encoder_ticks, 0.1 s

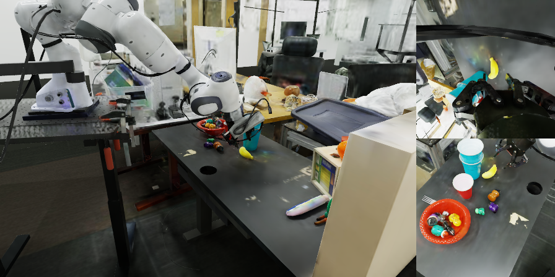R joints -59 79 42 -89 -43 162 -113, 684 -166 82, 37 31 -88, -89 -16 -43, 59. Camera 351 -1141 548, 17 90 -40, 98 -18 1
1382,2951,2523,1036,1561,3886,760,59

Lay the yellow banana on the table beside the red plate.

1383,2951,2521,1035,1562,3889,762,59
